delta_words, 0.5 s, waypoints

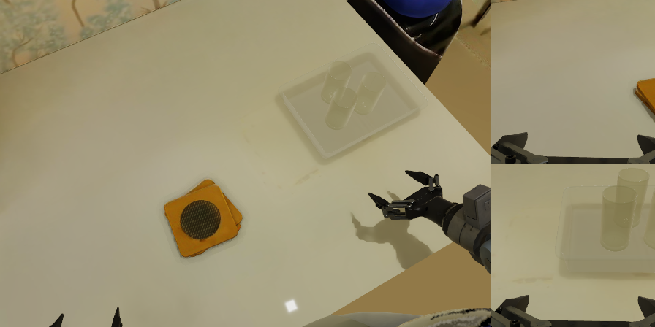R 311 825 324, -43 62 66, 86 4 51, 103. L -296 817 57, -9 59 80, 99 -1 11, 103. Camera 971, 0 91 41, 100 0 0

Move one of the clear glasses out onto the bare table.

R left 64 down 28 away 181 tipnear 1 cw 33 tipright 3
